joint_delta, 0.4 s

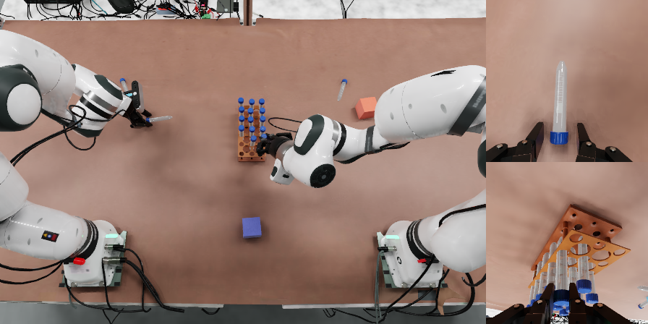R joints 32 15 24 -136 -117 154 -44, 338 -49 121, 60 35 -72, -49 87 2, 20. L joints -16 21 3 -139 -64 157 127, 469 407 18, 7 -37 -93, -98 -18 0, 41. Camera -91 18 1045, 35 1 -94, 0 -100 -1

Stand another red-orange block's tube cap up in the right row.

R500513501506498498503515 L500500500500500500500460
